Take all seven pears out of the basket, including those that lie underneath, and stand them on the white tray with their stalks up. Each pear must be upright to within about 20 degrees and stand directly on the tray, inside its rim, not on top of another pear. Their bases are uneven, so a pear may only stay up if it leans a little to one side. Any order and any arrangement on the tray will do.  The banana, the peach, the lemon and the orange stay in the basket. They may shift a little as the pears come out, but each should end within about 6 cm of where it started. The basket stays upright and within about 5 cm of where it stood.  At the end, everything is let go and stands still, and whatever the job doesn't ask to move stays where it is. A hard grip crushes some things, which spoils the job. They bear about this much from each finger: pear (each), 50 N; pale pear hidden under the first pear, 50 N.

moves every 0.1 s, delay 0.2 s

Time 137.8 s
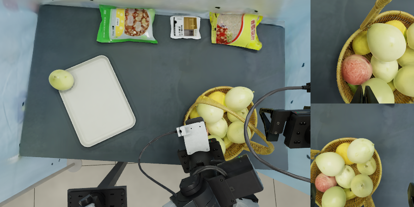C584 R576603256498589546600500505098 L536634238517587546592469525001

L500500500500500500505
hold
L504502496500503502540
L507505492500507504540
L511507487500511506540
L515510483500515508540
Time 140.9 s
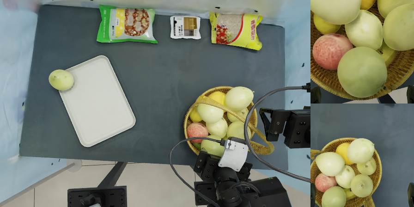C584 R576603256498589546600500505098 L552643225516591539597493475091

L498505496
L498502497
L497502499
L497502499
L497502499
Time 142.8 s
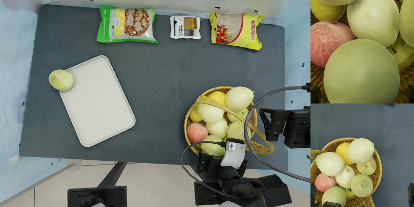C584 R576603256498589546600500505098 L554657224497590543599509486091

L499499514505495499500
L499500514505496499500
L500503514505496499500
L499505515505496499500
L498505514505496500500
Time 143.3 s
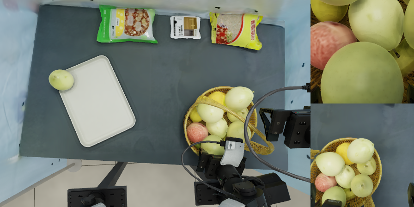C584 R576603256498589546600500505098 L554657225497590544599509487091

L497504514504496500500
L498502513504497500500
L498501512504497500500
L497501512504497500500
L497501511504497500500
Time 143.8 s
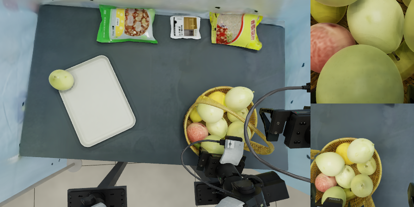C584 R576603256498589546600500505098 L554658226497590544599509488091

L497501510504497500500
L498500507503498500500
L500500503
hold
hold
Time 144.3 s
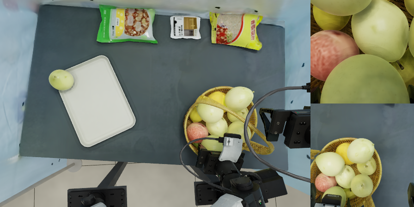C584 R576603256498589546600500505098 L554658229496588547599510490091

L500500500500499500495
L500500499500499500495
L500500499500500500489
L500499499499500500489
L500499499499500500489
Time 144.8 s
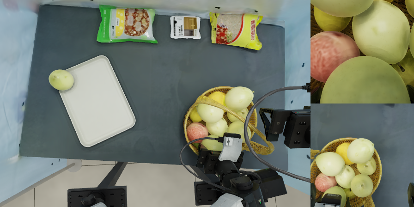C584 R576603256498589546600500505098 L554659229496588548599510491081

L500499499499500500489
L500499499500500500495
L500499499500500500495
L500499499500500500495
L500499499500500500505
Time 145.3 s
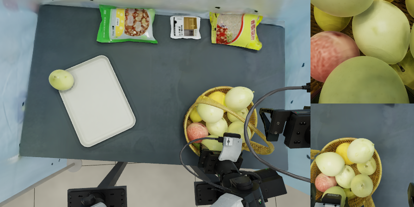C584 R576603256498589546600500505098 L554659229496588548599510491078

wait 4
R504497497504500501500 L499493500499499499500
R508495493507501502500 L498487501498498498500
R511491489512501504500 L498481501498497496500
R513486487517500505500 L497475502497496495500
R514482487522499506500 L497471503498496493500
R514480489524497507500 L496467503498495492500
R514479490526496507500 L493464503499495491500
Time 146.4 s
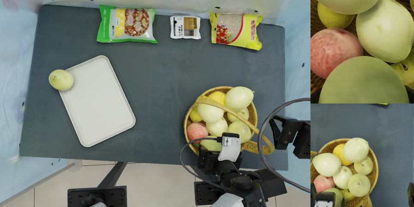C584 R583601250498583556600504498098 L552658229494589545599510494078

R512477491527494507500 L491458503499494490500
R510477491528493506500 L488455503499494489500
R509475491529492506500 L487455502499494488500
R507475491529491505500 L486457500499495488500
R506474491529490504500 L484462499499495489500
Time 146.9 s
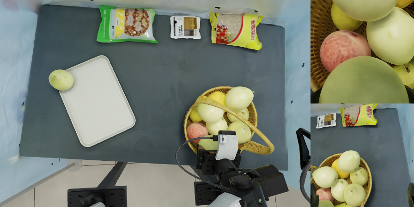C584 R595595241496562579598516492098 L549651230497590543600503501078

R503476492527490504500 L479465499499494490500
R500479492525490505500 L476466500498493489500
R494486497518491506500 L471466504498492488500
R490491500513492505500 L469466507498491488500
R487494502508493504500 L466470513498491487500
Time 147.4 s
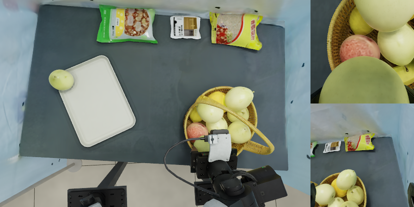C584 R602589237494540591598518499098 L541643231500591541599496510078

R488495501506495504500 L465474517497491487500
R490497501505496504500 L466482522497491488500
R491497501504497504500 L471486526498493487500
R493498501503498504500 L478489523499496488500
R495498500502498503500 L481492524499497488500
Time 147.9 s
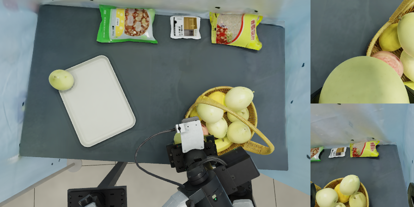C584 R600587238489535593598520504098 L523640239498594535595491528078

R497499500 L483491527500498487500
L482492530501498486500
L490489522503501487500
L492489522503501487500
R502501500 L491489526504500487500
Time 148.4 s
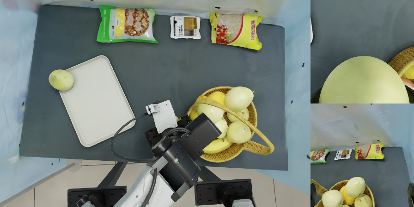C584 R598587238487533593597522506098 L512644249498596529591489540078

R502501500 L486492531503499486500
L489490526504500488500
L490491525504501488500
L490492527504501488500
L486494531504500487500
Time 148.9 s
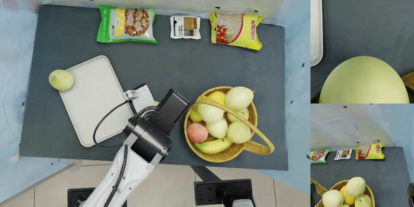C584 R598587238487533593597522506098 L503646257502596527586485548078

L489494527504500489500
L490497527504501490500
L489501528503501489500
L485504533502500489500
L489500530504501490500
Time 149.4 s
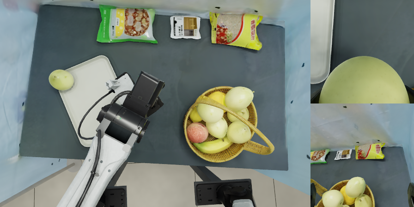C584 R598587238487533593597522506098 L493647265507597525581480555078

L490498531505501490500
L491494534507501489500
L486495539507500488500
L490491536508501489500
L490491537509501489500
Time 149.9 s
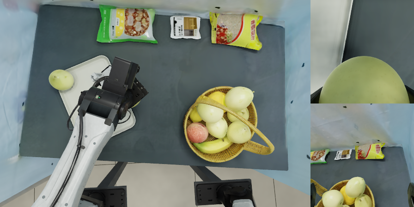C584 R598587238487533593597522506098 L480654273509598520573480565078

L490491538509501489500
L485493543509500488500
L489491537509501490500
L487491537509500490500
L487491538509500490500
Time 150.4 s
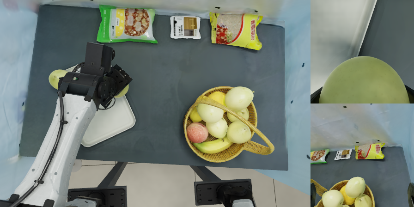C584 R598587238487533593597522506098 L470658281513597519566477572078

L486491540509500489500
L480495539509499489500
L480494536509499490500
L489491532510501491500
L493490531510502491500
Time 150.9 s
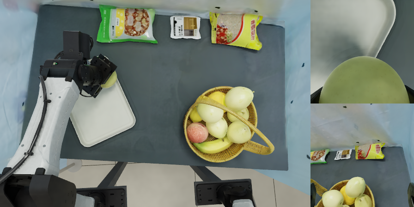C584 R598587238487533593597522506098 L460662289517597520558474578078

L496489529510503492500
L497488528510503492500
L496490524510503493500
L498490522510504493500
L500489522510504494500
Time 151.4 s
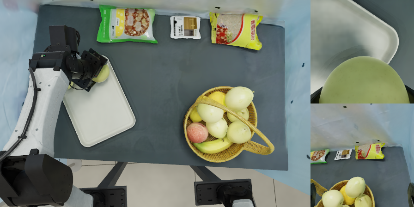C584 R598587238487533593597522506098 L454665294520596520553472580078

L502487522511504494500
L503487522511505495500
L504488522511505495500
L503491522511504495500
L503491522511504495500
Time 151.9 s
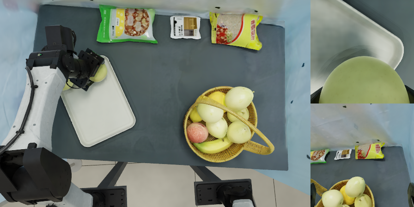C584 R598587238487534593597522506098 L453667295521596520552472581078

L503489521511504495500
L504488519511504495500
L504487519510505495500
L505487518510505495500
L505487517509505495500
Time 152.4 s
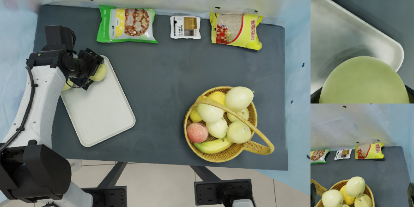C584 R598587238487534593597522506098 L452668296521595521551471581078

L505487517509505495500
L505488516509504496500
L504490512507503497500
L503493507505502498500
L502494504
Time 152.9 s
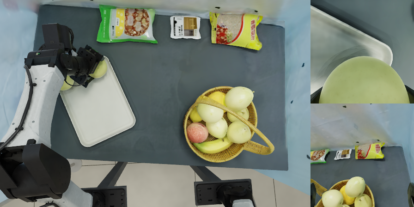C584 R598587238487534593597522506098 L453666299525593526553464577078

L500495502
L499496501
L499496500
L499497500
L499497500
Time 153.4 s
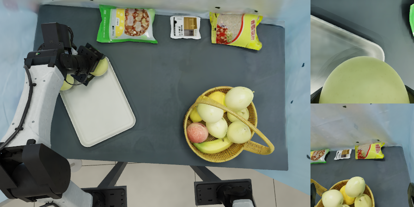C584 R598587238487534593597522506098 L453666300527592528553462576078

L499497500
L499497500
L500497500
L500497500
L500497500
L500497500
L500497500
L500497500
L500497500
L499497500
L499500501
L499503502
L499504502
L499506503
L499510502
L499510502
L499513501
L499517499
L500517499
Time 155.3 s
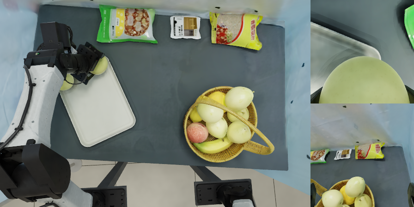C584 R598587238487534593597522506098 L453665302527592530553460575078

L500518497497499500500
L500518496496499500500
L500518495496499500500
L500519494495499500500
L500519494495499500500
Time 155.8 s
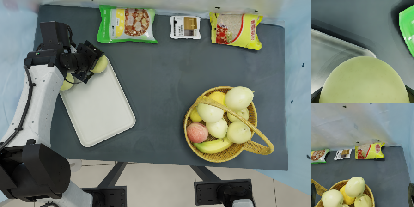C584 R598587238487534593597522506098 L453665303527591532553459574078

L500519494495499500500
L500518494496500500500
L500516495496500500500
L500512496497500500500
L500506498
L500500500500500500500
hold
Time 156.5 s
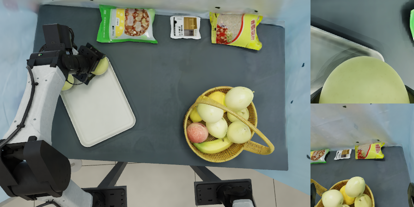C584 R598587238487534593597522506098 L453668302527592530553460575078

hold
hold
R500500500500500500494 L500500500500500500515
R500500500500500500494 L500500500500500500515
L500500499500500500510
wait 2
L501501498
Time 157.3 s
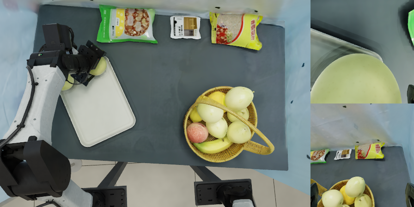C584 R598587238487534593597522506093 L453668302527591530553460575092

R499504503496501501500 L497489495
R499509507491502501500 L494478491
R497516512486504502500 L491466487501501500500
R496520517482505502500 L489454486503501501500
R497525520479508502500 L489440486508504502500
R501529522478511503500 L490432486512506503500
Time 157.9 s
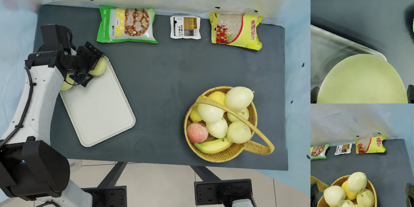C584 R596591241485544589597525504093 L451667300526592529552461576092

R506525517482512502500 L493443488510506503500
R509525517483513501500 L493450484510507503500
R508527519483513501500 L492455480510508503500
R504528522483512501500 L491454478511509504500
R504528522484513500500 L488446478514509504500
